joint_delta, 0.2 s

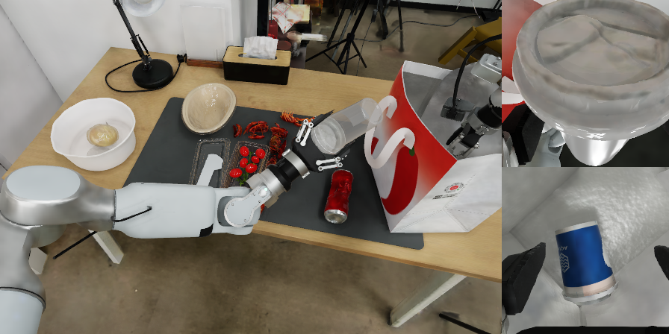R joints 50 65 -124 29 71 -17 -80, 681 -364 166, 10 17 -98, 89 -46 1, 88. L joints -17 -65 79 -84 138 25 41, 654 -125 242, 68 -66 31, 50 73 47, 75. Camera 136 -28 753, 58 12 -80, 20 -98 0

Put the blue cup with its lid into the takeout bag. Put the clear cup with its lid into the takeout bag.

R537492517520482495506500 L509503484499509491492498
